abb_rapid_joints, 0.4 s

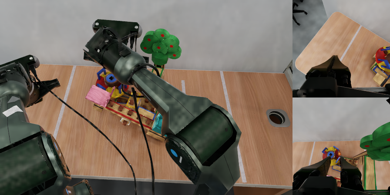R joints 43 96 -87 -27 61 54, 361 73 222, 60 2 -80, -1 -100 -4, 25. L joints 31 78 -53 -1 43 0, 269 325 144, 39 24 -89, 55 -84 1, 0. Camera -112 -31 712, 58 3 -81, 6 -100 0
T_ROB_R: MoveAbsJ [42.9,96.4,-86.9,-27.4,61.1,53.8], vmax, fine, tool0;
T_ROB_R: g_MoveTo 25.0;
T_ROB_L: MoveAbsJ [31.5,78.1,-52.7,-1.0,43.3,-0.3], vmax, fine, tool0;
T_ROB_L: g_MoveTo 0.0;

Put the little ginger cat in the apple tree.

T_ROB_R: MoveAbsJ [43.2,103.3,-88.9,-29.1,62.7,56.7], vmax, fine, tool0;
T_ROB_R: g_MoveTo 24.9;
T_ROB_L: MoveAbsJ [31.7,78.1,-52.1,-0.9,41.9,0.1], vmax, fine, tool0;
